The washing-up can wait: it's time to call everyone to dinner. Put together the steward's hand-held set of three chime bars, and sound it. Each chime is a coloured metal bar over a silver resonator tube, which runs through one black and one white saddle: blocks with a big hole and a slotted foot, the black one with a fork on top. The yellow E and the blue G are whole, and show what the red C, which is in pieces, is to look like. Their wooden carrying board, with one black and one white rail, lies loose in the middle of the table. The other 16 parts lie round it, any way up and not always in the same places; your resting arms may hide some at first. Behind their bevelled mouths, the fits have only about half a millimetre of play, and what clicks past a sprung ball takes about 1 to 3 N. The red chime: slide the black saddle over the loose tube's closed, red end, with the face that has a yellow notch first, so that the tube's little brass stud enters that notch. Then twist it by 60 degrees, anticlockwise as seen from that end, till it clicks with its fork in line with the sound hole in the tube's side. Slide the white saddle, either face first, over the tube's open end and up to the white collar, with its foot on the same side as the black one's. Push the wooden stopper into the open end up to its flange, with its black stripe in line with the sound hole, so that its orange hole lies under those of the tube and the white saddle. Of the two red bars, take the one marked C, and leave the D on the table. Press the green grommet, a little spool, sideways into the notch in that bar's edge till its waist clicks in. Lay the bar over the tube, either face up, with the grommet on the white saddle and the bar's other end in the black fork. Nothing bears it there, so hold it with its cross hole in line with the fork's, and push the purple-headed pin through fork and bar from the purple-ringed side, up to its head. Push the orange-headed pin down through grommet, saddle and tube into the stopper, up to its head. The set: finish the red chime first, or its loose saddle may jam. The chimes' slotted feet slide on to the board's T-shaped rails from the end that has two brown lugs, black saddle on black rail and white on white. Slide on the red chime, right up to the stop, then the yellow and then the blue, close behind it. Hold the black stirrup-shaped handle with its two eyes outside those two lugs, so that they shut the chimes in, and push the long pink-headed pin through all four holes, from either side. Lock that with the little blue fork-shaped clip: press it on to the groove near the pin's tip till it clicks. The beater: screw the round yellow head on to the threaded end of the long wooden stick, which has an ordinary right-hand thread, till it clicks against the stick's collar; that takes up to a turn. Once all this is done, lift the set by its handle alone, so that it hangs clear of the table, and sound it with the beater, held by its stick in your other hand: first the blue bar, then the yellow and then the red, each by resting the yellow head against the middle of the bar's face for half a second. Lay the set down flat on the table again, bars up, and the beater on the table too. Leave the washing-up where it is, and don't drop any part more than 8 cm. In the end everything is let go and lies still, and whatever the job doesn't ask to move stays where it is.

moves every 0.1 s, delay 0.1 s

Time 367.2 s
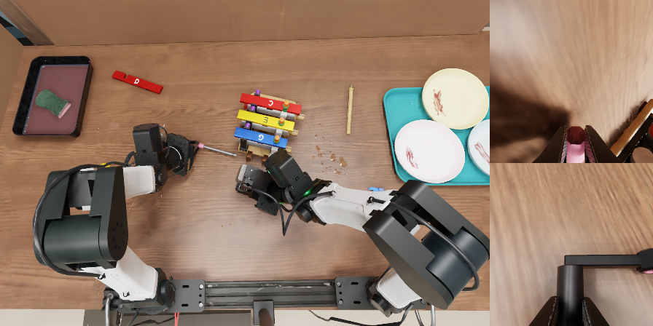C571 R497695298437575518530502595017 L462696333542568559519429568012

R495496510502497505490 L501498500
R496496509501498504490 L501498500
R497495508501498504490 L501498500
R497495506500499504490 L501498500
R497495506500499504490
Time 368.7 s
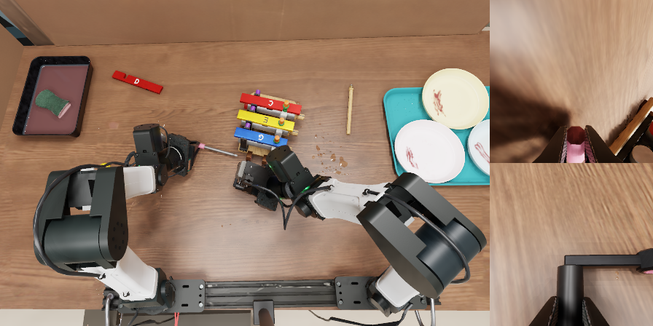C571 R495694300433572517527503596017 L463696333543568559519429568012

L499498501
L499498501
L499498501
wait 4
R501499501
R502499502
R502499502502501500490
R502499502
hold
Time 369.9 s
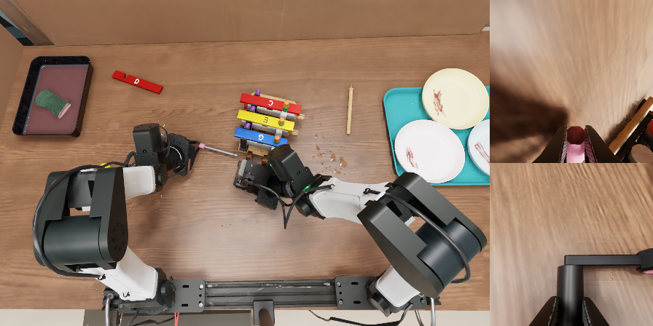C571 R495694301432571518527502596017 L463695333544568559519429568012

R503501499
R503501499
R503501499
R503501499
R503501499
R502501499
R502501499
R502501498
R502501498
R502501498
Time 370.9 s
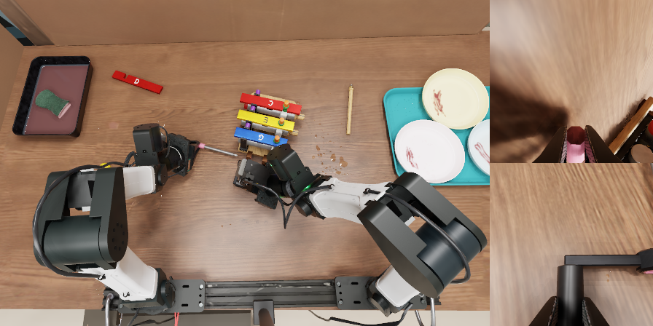C571 R495694302433571519528501596017 L463695333544568559519429568012

R501501498
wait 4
R500500502
R501500505
R501500505
R500500505
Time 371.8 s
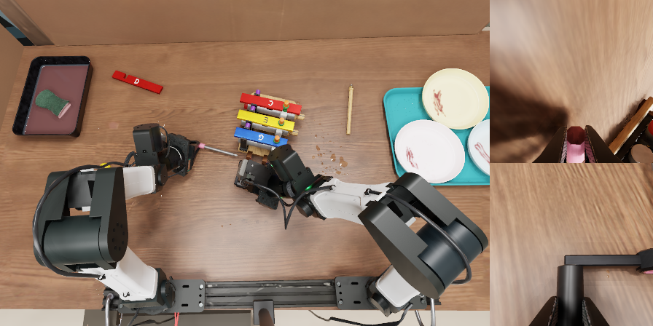C571 R496694302433572519528501596017 L463695333544568559519429568012

R499500503
R498500502
R498500502
R498500502
R498500502
R498500502
R498500503
R498500503
R499501504
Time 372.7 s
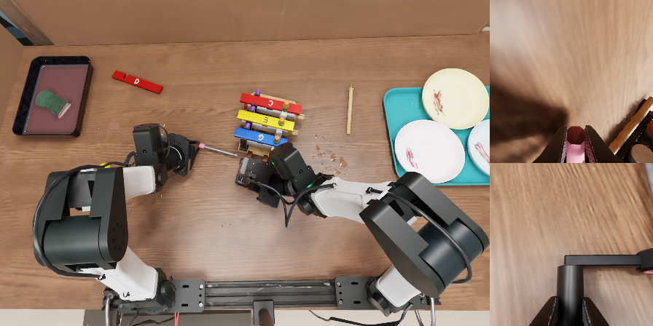C571 R496694303433571520528500596017 L463695333544568559519429568012

R500502504
R501503505
R501504505
R501505505
R501504506
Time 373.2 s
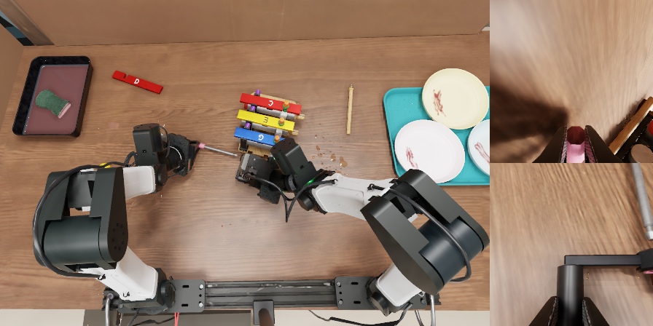C571 R497693305433571520529500596017 L463695333544568559519429568012

R501504506
R500503505
R500504502
R499504500
R499504499
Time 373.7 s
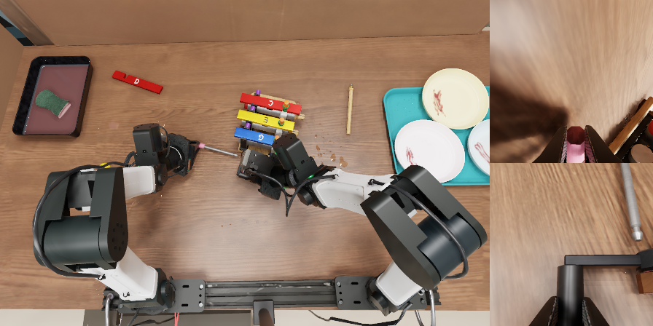C571 R498693308433571520529500596017 L463695333544568559519429568012

R499504499
R499504499
R499503499
hold
hold
